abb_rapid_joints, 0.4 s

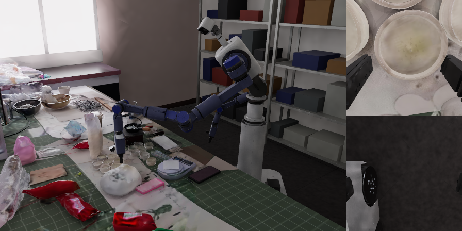R joints -96 78 100 -103 20 46 -8, 270 -432 -267, 24 -2 -97, -1 -100 2, 82. L joints -7 67 -53 -48 -42 94 -32, 713 571 36, 0 0 -100, 39 -92 0, 60. Base. Head 26 61. Camera 178 2027 839, 16 -93 -34, -99 -17 0
T_ROB_R: MoveAbsJ [-95.5,77.8,100.4,-103.1,19.6,46.1,-8.2], vmax, fine, tool0;
T_ROB_R: g_MoveTo 81.9;
T_ROB_L: MoveAbsJ [-6.8,67.2,-53.3,-47.9,-42.3,93.9,-31.8], vmax, fine, tool0;
T_ROB_L: g_MoveTo 60.4;
Set_base [0.0,0.0,0.0];
Set_head [26.0,60.9];

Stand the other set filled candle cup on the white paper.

T_ROB_R: g_MoveTo 80.9;
T_ROB_L: MoveAbsJ [-6.7,67.4,-53.2,-47.3,-42.2,93.3,-31.7], vmax, fine, tool0;
T_ROB_L: g_MoveTo 59.7;
Set_head [25.9,60.9];
